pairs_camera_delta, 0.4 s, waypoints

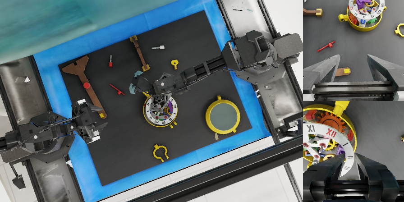R 54 -23 1279, 12 10 99, 33 -94 6, 15. L -183 58 1169, 67 -20 71, 39 92 -10, 50. Camera 1361, 0 -8 -100

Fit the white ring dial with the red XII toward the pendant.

R: position x=-1 y=+3 z=-3 rotation rx=-0.3 ry=-0.6 rz=+0.1 grip=-15 | L: position x=-45 y=+3 z=-7 rotation rx=+4.2 ry=+7.2 rz=+0.7 grip=+1
